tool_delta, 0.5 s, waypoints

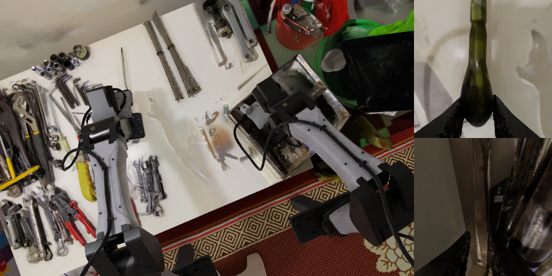R 156 849 43, -15 95 -27, 75 29 59, 25. L -214 843 91, -3 98 17, 99 0 15, 32. Camera 874, 0 100 7, 100 0 0

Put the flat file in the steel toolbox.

R500500499499498500499 L493502516499497500468
